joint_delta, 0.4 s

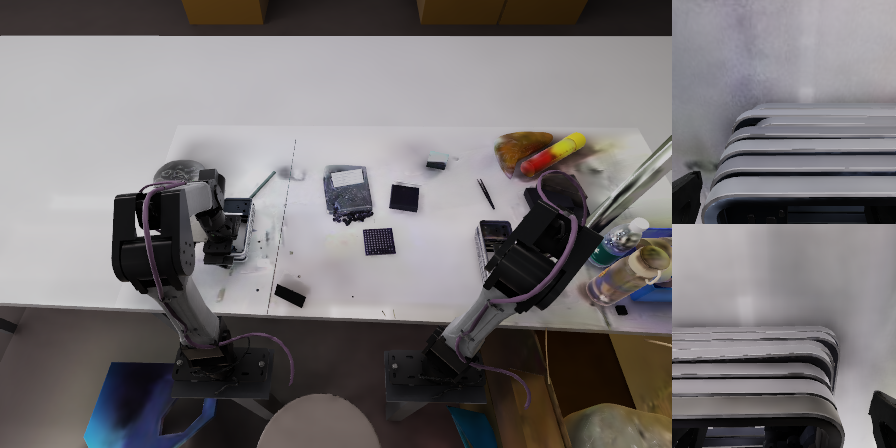R joints -43 102 56 -45 0 47, 209 -424 27, -1 1 -100, -100 0 1, 84. L joints 7 101 55 -43 0 -83, 282 264 29, 1 0 -100, 100 0 1, 83. Camera -172 -29 879, 53 2 -84, 2 -100 -1

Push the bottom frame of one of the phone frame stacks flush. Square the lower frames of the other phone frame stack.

R499513477538499500489 L498510464540499498489
